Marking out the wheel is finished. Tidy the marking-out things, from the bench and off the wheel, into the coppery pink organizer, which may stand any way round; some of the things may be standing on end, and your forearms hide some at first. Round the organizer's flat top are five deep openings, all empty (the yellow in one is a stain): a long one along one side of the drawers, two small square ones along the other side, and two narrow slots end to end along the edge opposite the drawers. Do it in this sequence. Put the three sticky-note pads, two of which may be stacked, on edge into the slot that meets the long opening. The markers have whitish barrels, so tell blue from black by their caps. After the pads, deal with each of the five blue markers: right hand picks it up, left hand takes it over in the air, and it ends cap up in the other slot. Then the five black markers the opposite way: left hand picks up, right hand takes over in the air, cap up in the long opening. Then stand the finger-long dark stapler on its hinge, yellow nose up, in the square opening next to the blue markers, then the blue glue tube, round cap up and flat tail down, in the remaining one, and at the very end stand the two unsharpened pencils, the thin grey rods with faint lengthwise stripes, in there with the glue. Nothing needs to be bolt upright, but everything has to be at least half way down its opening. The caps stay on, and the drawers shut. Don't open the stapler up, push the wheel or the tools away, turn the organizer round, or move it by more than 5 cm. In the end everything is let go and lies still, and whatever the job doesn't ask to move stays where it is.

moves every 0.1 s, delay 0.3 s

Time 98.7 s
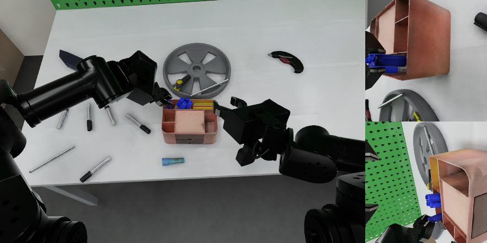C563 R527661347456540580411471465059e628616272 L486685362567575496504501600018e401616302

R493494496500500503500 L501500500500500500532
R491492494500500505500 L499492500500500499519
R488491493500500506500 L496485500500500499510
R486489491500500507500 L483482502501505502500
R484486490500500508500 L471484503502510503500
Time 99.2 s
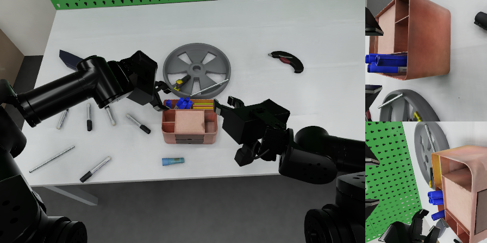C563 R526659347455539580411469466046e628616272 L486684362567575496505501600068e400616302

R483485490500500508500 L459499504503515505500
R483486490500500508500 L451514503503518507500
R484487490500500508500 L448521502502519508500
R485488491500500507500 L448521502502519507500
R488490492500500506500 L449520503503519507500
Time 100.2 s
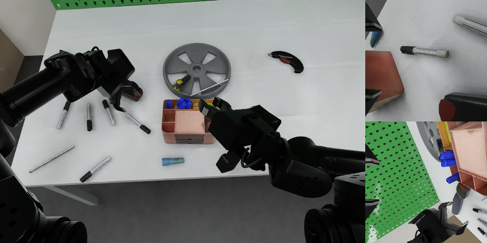C563 R514647340449528581420451466046e624622273 L451689361544585471558498582074e398613301

R497499498 L499509498
R498500498 L498503500
hold
hold
hold
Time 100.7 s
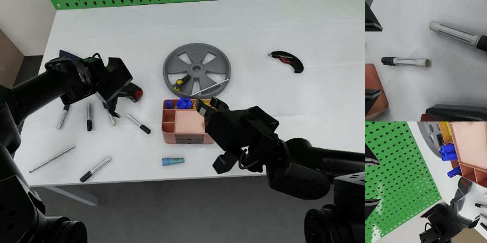C563 R513646339448526581421449466046e624624273 L446697360538587468564500577074e401614303

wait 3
L502505499500500500466
L503511499500501500466
L506524496499503500475
L508534494499503500492
L507534492
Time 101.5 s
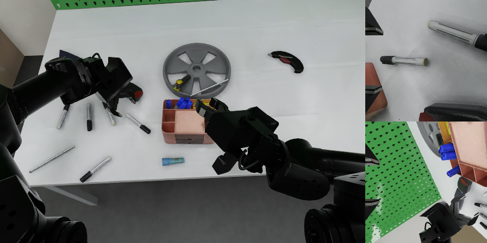C563 R513646338448526581421448466046e623624273 L446698361539587469564499577048e402615304

L505530491e515509506
L503521494e511503506
L500514495
L500505499
hold
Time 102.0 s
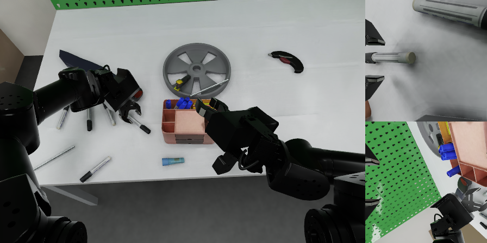C563 R513646338448526581421448466046e623624273 L450712358538586467566499575041e409620306

hold
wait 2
L499501499500500500460
L500501499500500500460
L500500500500500500472
L500500500500500500487
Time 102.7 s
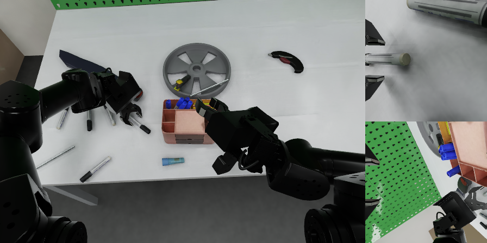C563 R512646338448526581421448466046e623624273 L450713358538587467566500575034e410620307

L500500500500500500487
L499499500500500500487
L500491500
L500482500
L505465501499499497490e485475500
L509453501498498495490e482471499
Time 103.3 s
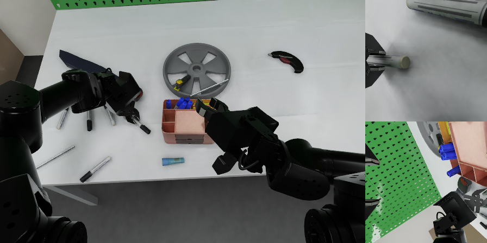C563 R512646338448526581421448466046e623624273 L450713357538587467566500575014e409620307

L520449499495496491490
L533450497492493486490
L539454496491493484490
L539456495490492484490
L540458495490492483490
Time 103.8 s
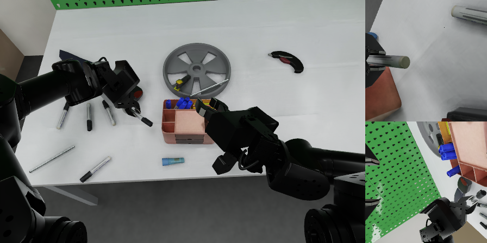C563 R512646338448526581421448466046e623624273 L459692356551577463560498580014e402611306

L541459494490492483490
L541462494490492482490
L541464493489492482490
R498499500499502503500 L536472493490492485490
R497499499497504506500 L532477494492494487490
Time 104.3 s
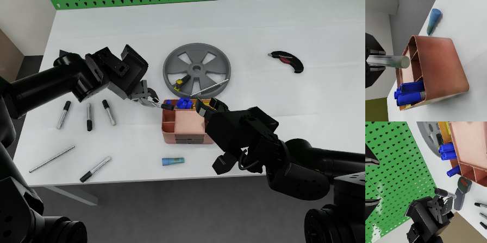C563 R512646338448526581421448466046e623625273 L477673354575553461548497588014e401609305

R490503507496506508500 L522485495494496490490
R484506515495507508500 L516491497496497493490
R482506520497504505500 L508496498498499497490
R484505520 L503498499
R490503517
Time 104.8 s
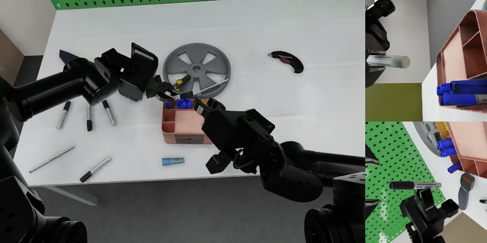C563 R510646340451526584424441474046e620629274 L492661351589528464537500593014e401612304

R493501513
R496499507 L501499501
R499499504 L501499501
L501499501
hold
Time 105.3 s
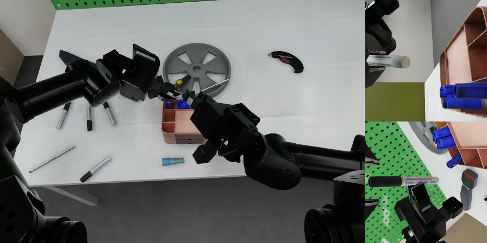C563 R505649347452526584425438476046e613635279 L494661351590527464537501593014e401612304

hold
R501500501501500500460
R500500501500500500460
R501501500500500500465
R500500500500500500482
R500500500500500500482
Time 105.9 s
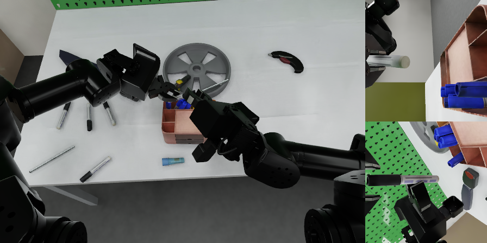C563 R505648348452525584425438476018e613635279 L494661351590526464537501593014e401612304

R500500500500500500482
L500500499500500500540
L500500499500500500540
L500500499500500500540
L499500500500500500535
L490498504500500500523
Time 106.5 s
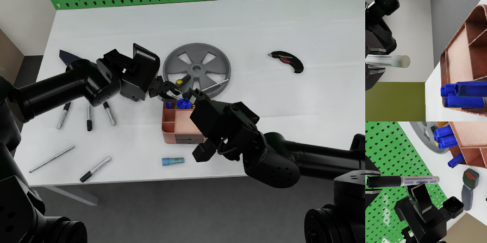C563 R505648348452525584425438476018e613635279 L494660351590526464537501593029e401612304

L482495507500500500513
R503502500498500495490 L469496514498492503500
R507503500497499491490 L461498516495486505500
R514502502494498481490 L461506512491479509500
R522505503491498473490 L467513506488473512500
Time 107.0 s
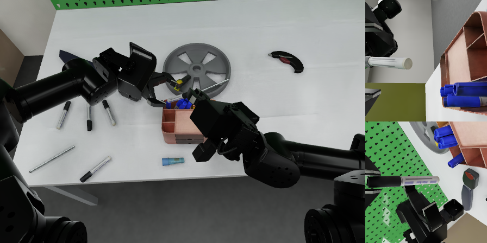C563 R505649348453527584424439477018e613634280 L490660352590526465536502593074e399611302

R524500505492496469490 L471515501487472512500
R526501506491496467490 L471514501487472512500
R522499508492497470490 L471515501487473512500
R517497508494497475490 L471514501487473512500
R507503506497498486490 L472515502487472512500
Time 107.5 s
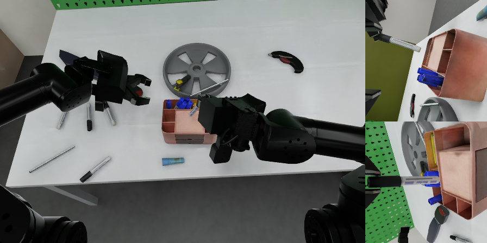C563 R514655346468558574406473480018e615626288 L473665358592539500490523597075e387605291

R500509505500499496490 L472514502487472512500
R499509501 L472514502487473512500
R500505499 L472513503488472512500
L472513503488472512500e498504496
L472514503488473512500
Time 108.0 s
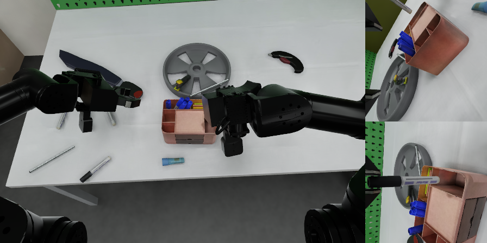C563 R520658349484571569402499478018e611620297 L458674360572562531438536570075e381601283

L472516503487472511500
L471518502487472512500
L472517503487472512500
L473517503487472512500
L472518503487472512500
